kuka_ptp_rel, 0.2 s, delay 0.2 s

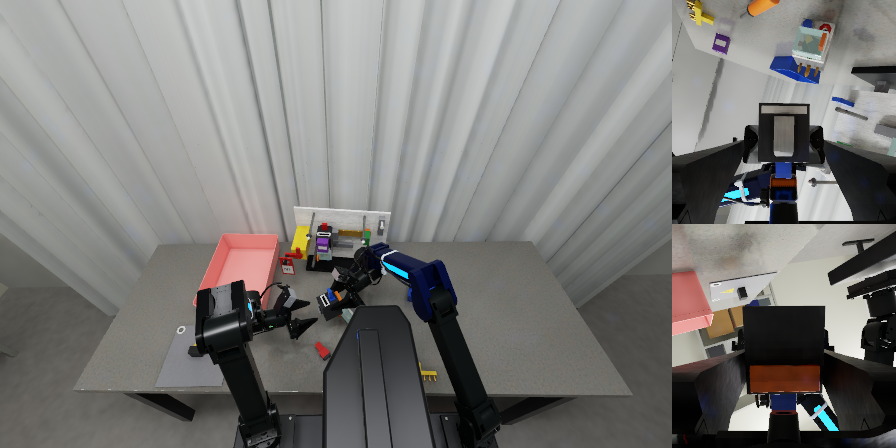R joints 25 145 112 -66 -67 -83, 336 98 184, -47 82 -32, -88 -39 28, 54. L joints 16 109 40 -11 75 63, 306 163 179, 31 -91 -26, 88 38 -29, 72. Camera -105 74 996, 70 1 -72, -1 -100 -1

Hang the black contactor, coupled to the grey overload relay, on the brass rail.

R: PTP_REL {A1 0.00, A2 0.00, A3 0.00, A4 -0.07, A5 0.00, A6 -0.05}
R: GRIP(13.6)
L: PTP_REL {A1 -3.19, A2 1.01, A3 -3.27, A4 16.08, A5 -0.56, A6 -11.25}
L: GRIP(73.4)
